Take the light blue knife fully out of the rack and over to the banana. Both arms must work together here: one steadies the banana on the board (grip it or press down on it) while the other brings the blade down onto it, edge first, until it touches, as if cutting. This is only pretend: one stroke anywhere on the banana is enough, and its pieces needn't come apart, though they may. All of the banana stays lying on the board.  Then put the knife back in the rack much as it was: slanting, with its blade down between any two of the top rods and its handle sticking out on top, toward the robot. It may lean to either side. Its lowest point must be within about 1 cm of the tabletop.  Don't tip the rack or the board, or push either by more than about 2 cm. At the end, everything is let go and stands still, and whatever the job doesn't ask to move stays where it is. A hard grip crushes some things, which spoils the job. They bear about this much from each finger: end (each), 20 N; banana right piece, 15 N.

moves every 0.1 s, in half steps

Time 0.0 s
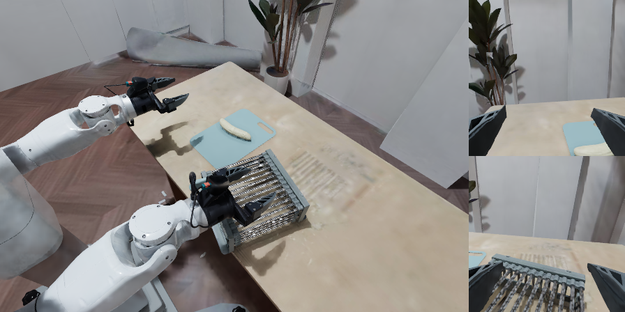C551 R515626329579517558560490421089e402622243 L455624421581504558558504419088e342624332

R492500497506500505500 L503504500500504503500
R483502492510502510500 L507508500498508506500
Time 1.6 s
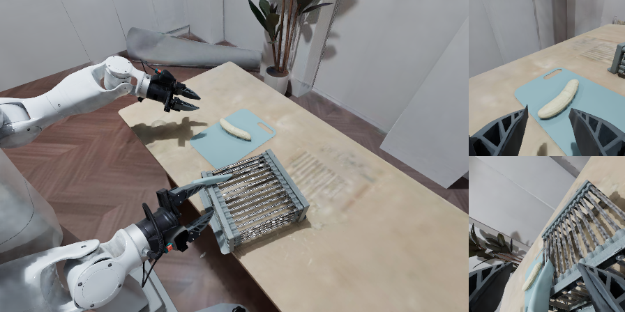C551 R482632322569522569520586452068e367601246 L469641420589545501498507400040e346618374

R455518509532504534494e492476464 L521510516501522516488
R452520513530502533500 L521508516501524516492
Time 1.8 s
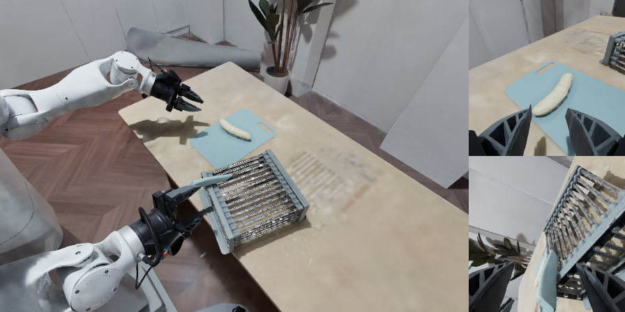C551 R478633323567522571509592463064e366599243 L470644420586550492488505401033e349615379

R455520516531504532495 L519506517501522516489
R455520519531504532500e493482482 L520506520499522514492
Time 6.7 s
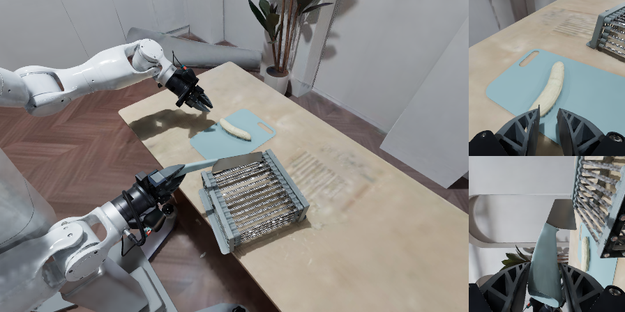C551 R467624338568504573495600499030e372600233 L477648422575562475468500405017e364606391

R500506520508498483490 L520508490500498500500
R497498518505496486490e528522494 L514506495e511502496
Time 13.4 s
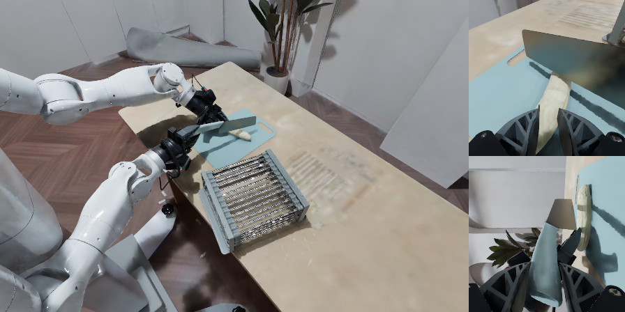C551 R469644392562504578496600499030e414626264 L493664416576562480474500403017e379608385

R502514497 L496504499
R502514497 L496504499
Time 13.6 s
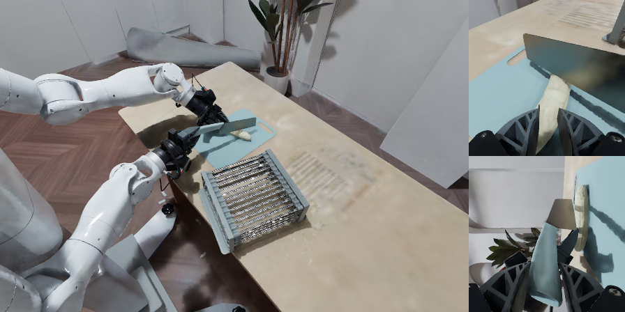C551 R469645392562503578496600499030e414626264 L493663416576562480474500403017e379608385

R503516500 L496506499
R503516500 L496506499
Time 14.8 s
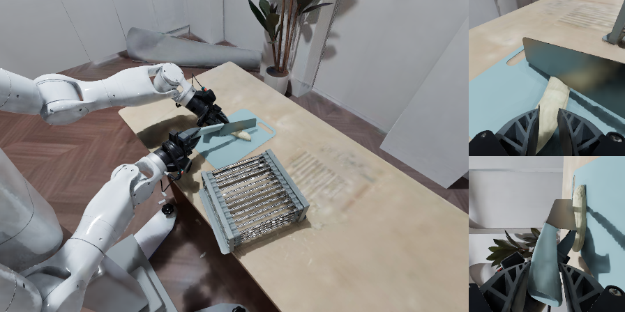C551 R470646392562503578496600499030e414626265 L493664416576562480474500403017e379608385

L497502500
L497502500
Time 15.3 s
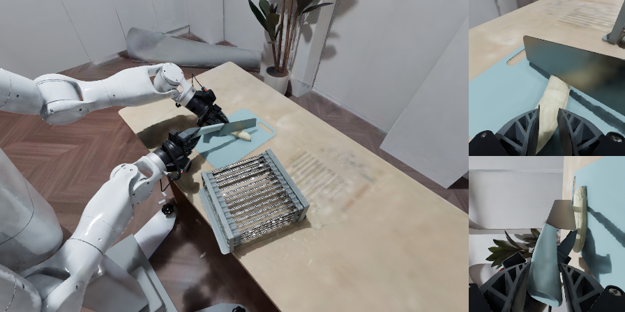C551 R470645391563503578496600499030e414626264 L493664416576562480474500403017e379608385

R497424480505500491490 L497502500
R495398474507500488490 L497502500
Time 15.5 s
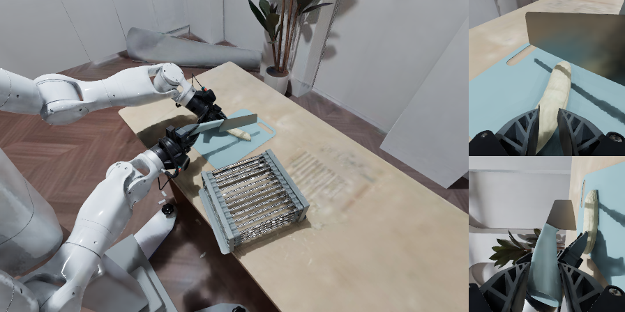C551 R470637389563501578499600499030e414626260 L493664416576562480474500403017e379609385

R500406447509500489490 L494484501
R504426422506500492490 L490466503
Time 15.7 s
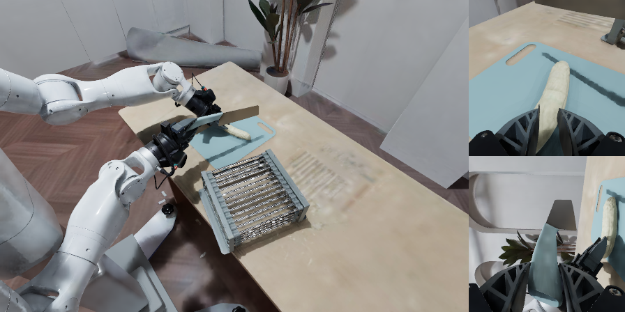C551 R470630385563498578502600502030e414626256 L493663415575563479474499403017e379609385

R511460400502500494490e481482407 L481448508
R513476391e477474402 L472434514
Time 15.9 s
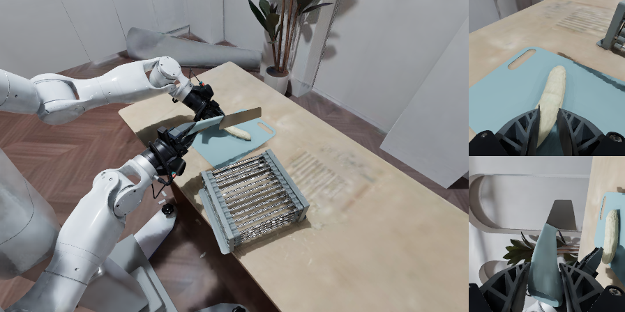C551 R471625373563496578504600502030e412624245 L490657415575563479474499403017e375609386

R508494385501504498490 L455438519
R499494386 L445446523
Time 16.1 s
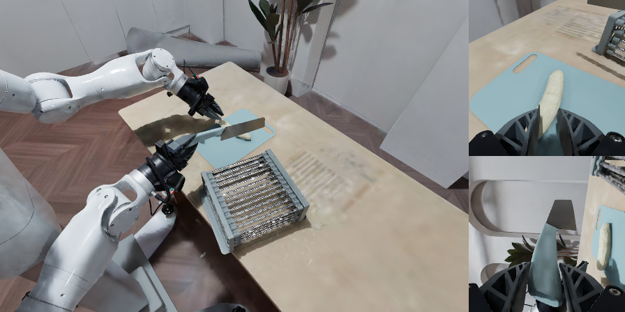C551 R472625361564495577504600503030e410620235 L486651416575562479474499404017e370609387

R484498389500506500490 L439454524
R474496389498508499490 L437454522
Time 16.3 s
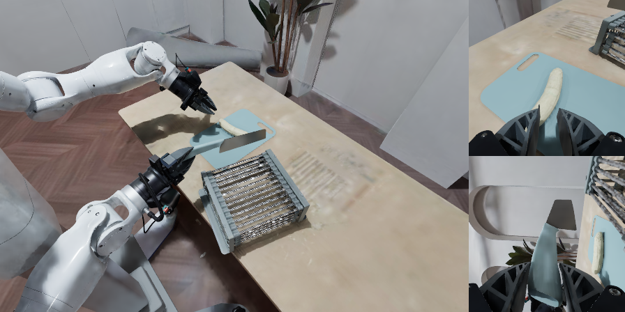C551 R470625350566495575504600503030e407615225 L480647418575562479474499403017e365609389

R472498405496508505490 L451464518
R477500419494508511490e459440438 L466474514
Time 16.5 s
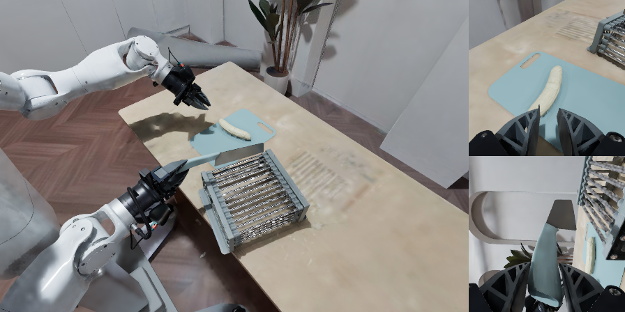C551 R468625341568499573501600500030e404609218 L475644420575563479474499403017e360608390

R489494456496504512490e471462465 L484484508
R498494486496500512490 L495490506
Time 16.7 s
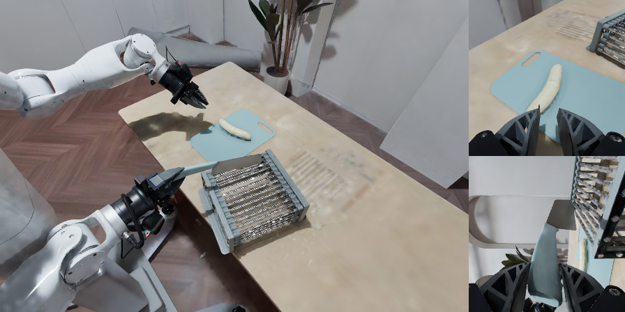C551 R467626337569504572496600498030e401606215 L474643420575563479474499403017e359608390

R503488500 L502492501
R502488501 L502490501
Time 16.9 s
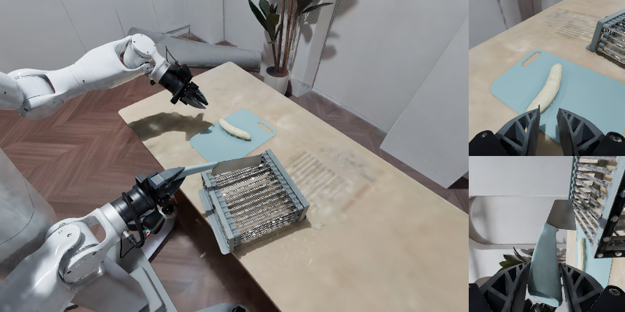C551 R467625337569506572494600497030e401605215 L474644420575563479474499403017e359608390

R500492500 L502490501
R500494500 L502492501
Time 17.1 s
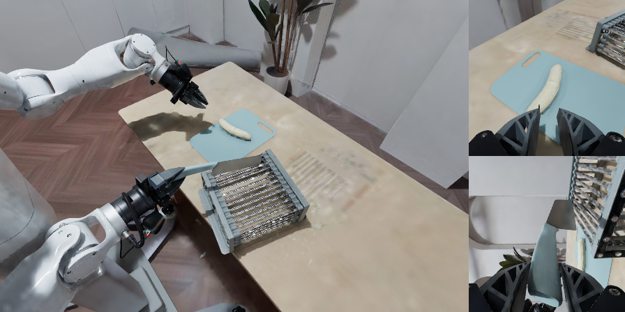C551 R467625337569506572494600497030e401605215 L474643420575563479474499403017e359608390

R500492500 L502494501
R500492503 L502496501
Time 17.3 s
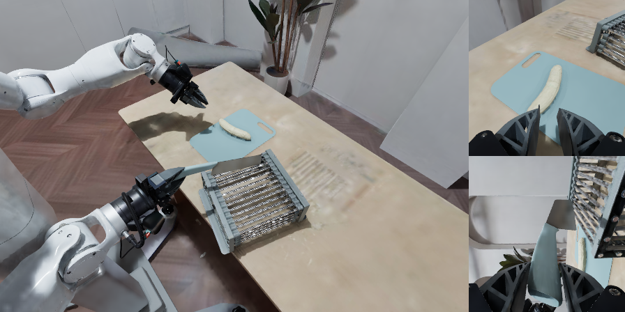C551 R467625337569506572494600498030e401605214 L474643420575562479474499403017e359608390

R500494503 L502496501
R502496501
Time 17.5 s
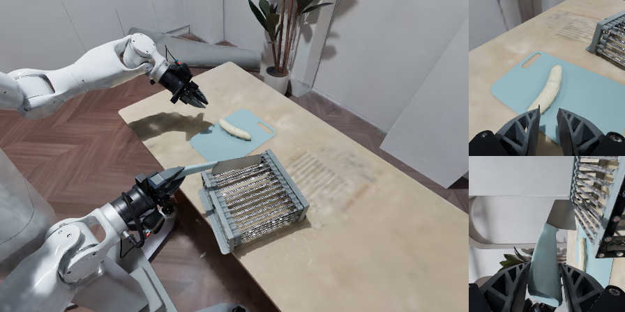C551 R467625337569505572495600498030e401605214 L474643420575562479474499403017e359608390

hold
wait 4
R504498498497502508490
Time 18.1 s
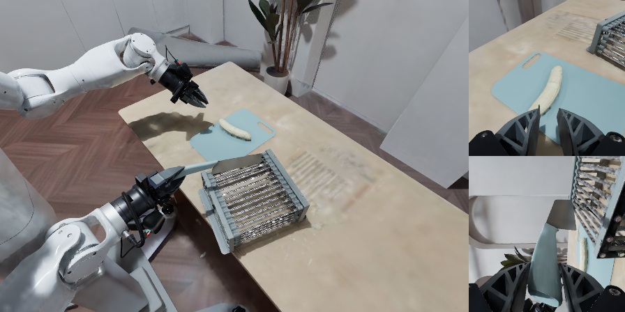C551 R467625337569506572494600497030e402605215 L474642420576562479474500403017e359608390

R508498499492502514490
R518498503490502523490
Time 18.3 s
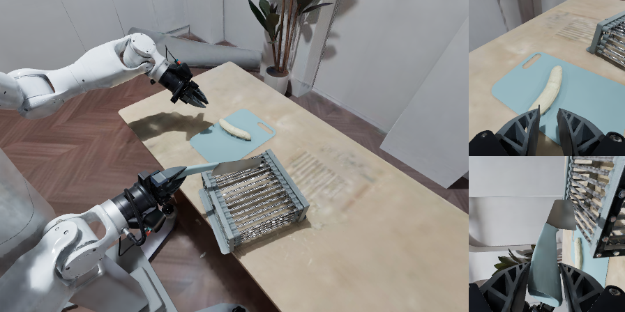C551 R468625337569511572489599495030e402605214 L474642420576562479474500403017e359608390

R524502508489502527490
R536516515493500520490
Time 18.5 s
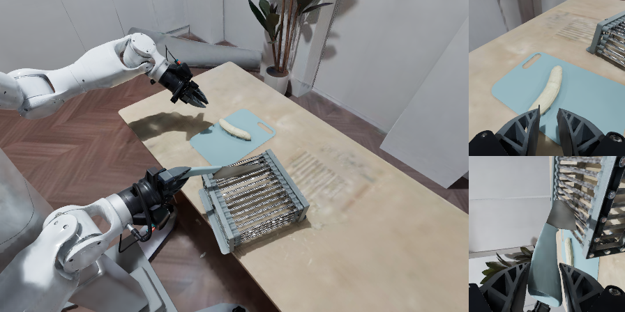C551 R471627338567523571477597490030e403608216 L474642420576562479474500403017e359608390

R544530519496500512490
R536532512495502506490
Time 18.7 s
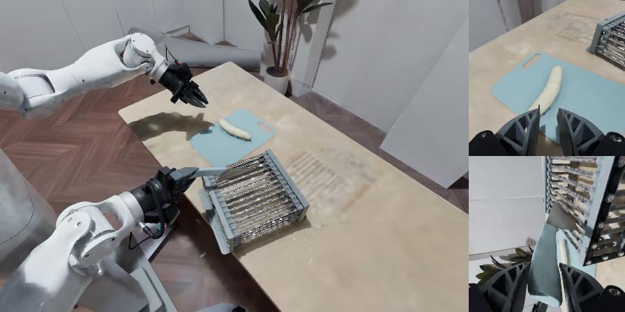C551 R475630340566527570474596488030e405610219 L474642420576562479474500403017e359608390

R520528507501502498490
R508534503505500494490
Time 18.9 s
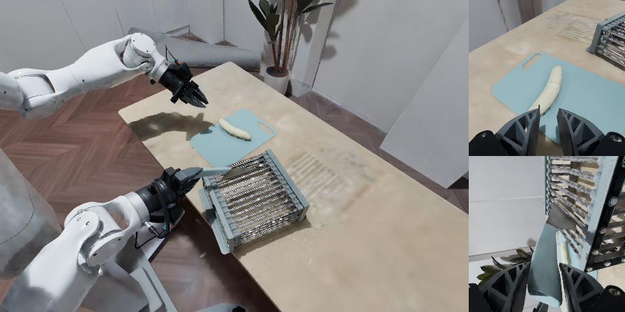C551 R476632341566524571475596490030e406611220 L474642420576562479474500403017e359608390

R503540500502500494490
R501532498
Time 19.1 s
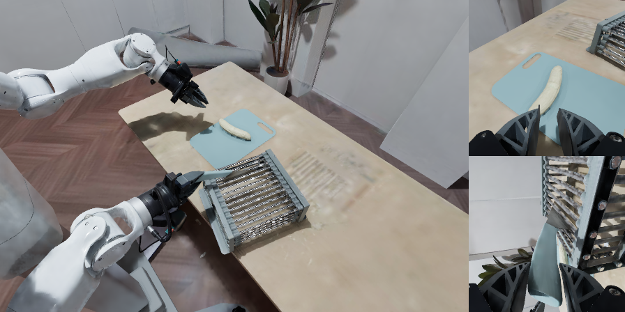C551 R477636341567523571478597490030e406612220 L474642420576562479474500403017e359608390

R500520500
R499516502500500497490e488502509
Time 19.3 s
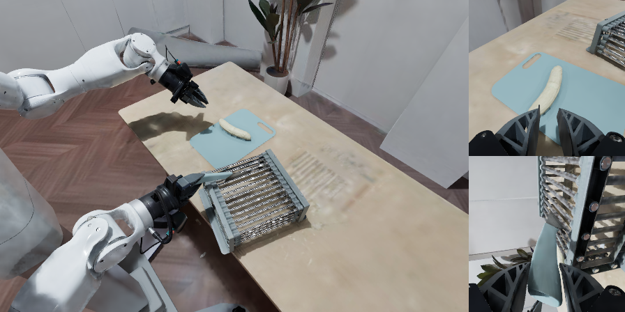C551 R477637341567522571478597490030e405612221 L474642420576562479474500403017e359608390

R499516502501500496490e487502507
R500520497502502497490
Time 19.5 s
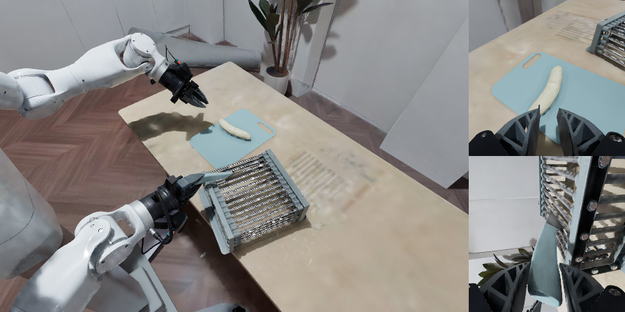C551 R477638341567520571480598491030e404612222 L474642420576562479474500403017e359608390

R500520497
R498522499500500497490
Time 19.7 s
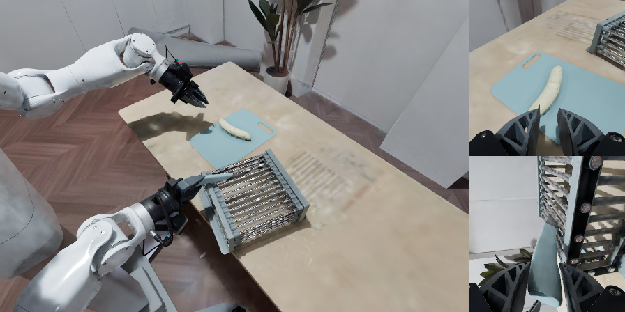C551 R477640341568519571481598492030e404612222 L474642420576562479474500403017e359608390

R498516499
R497508500
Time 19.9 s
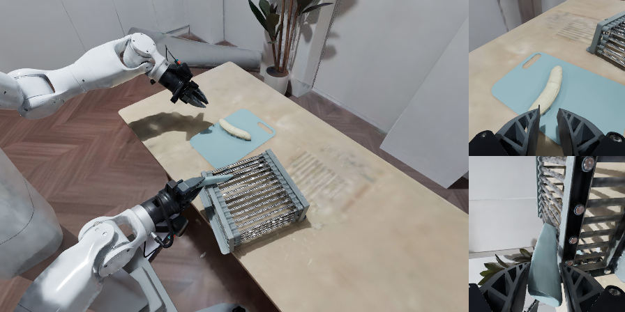C551 R477641341568518571482598492030e404612222 L474642420576562479474500403017e359608390

hold
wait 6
R500502500500500500518
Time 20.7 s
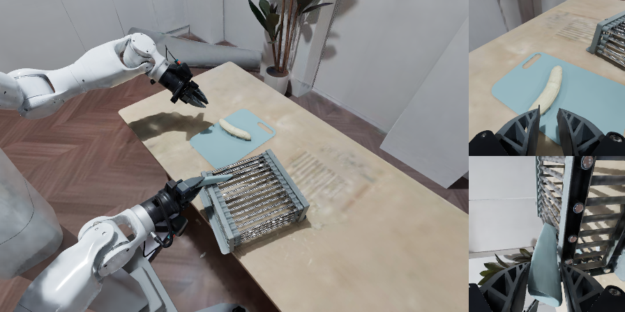C551 R477641341568519571482598492030e404612222 L474642420576562479474500403017e359608390

R500504500500500500518
R490498490500500500517
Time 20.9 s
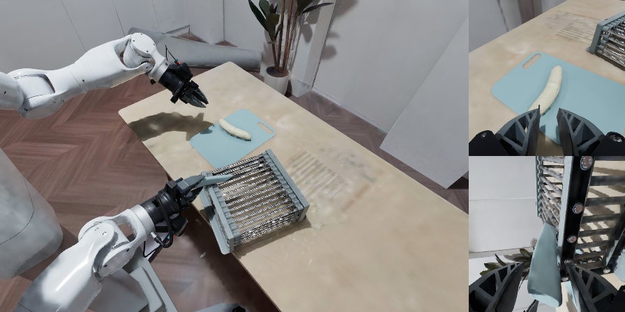C551 R477641341568518571482598492044e404612222 L474642420576562479474500403017e359608390

R479494479
R464492462500500500505
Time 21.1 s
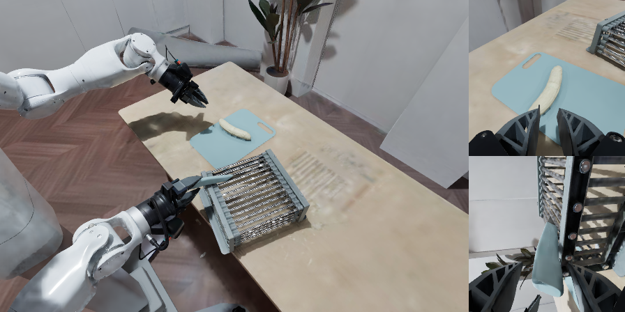C551 R474640338568517571483598493048e402610219 L474642420576562479474500403017e359608390

R453490449499500502505
R452492448498500503506
